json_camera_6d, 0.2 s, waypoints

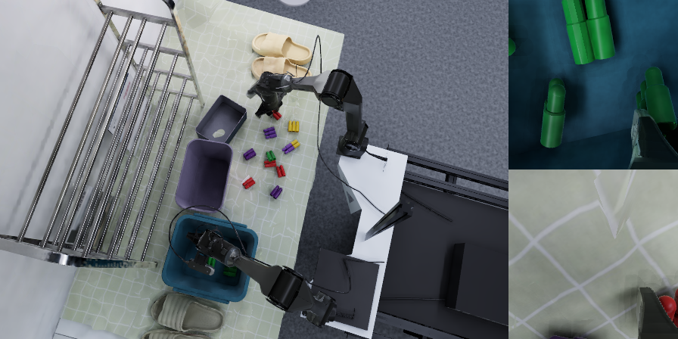R 75 -227 1393, 18 28 94, 74 -67 5, 24. L -166 254 1231, -17 18 97, -91 -40 -9, 14. Camera 1309, 0 -26 -97
{"right": {"position": [0.075, -0.227, 1.393], "rotation": [-0.642, -0.692, 0.329, 0.744, -0.666, 0.050], "gripper": 0.024}, "left": {"position": [-0.166, 0.254, 1.231], "rotation": [-0.369, 0.899, -0.237, -0.913, -0.398, -0.088], "gripper": 0.014}}

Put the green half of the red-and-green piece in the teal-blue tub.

{"right": {"position": [0.078, -0.230, 1.397], "rotation": [-0.644, -0.691, 0.328, 0.739, -0.672, 0.037], "gripper": 0.000}, "left": {"position": [-0.169, 0.255, 1.232], "rotation": [-0.356, 0.906, -0.231, -0.919, -0.384, -0.090], "gripper": 0.000}}
